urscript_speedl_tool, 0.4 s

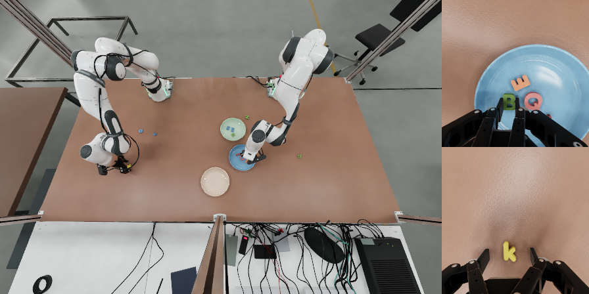R -697 1041 221, 0 100 0, -48 0 88, 74. L 185 1027 296, 0 100 -1, -94 0 -35, 24. Camera 1051, -1 94 33, 100 1 0

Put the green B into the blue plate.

speedl(in_tool([-0.001, 0.000, -0.002, -0.01, 0.00, 0.00]), a=5) # right
rq_move(158) # right
speedl(in_tool([-0.002, -0.003, -0.027, 0.01, -0.01, 0.00]), a=5) # left
rq_move(73) # left
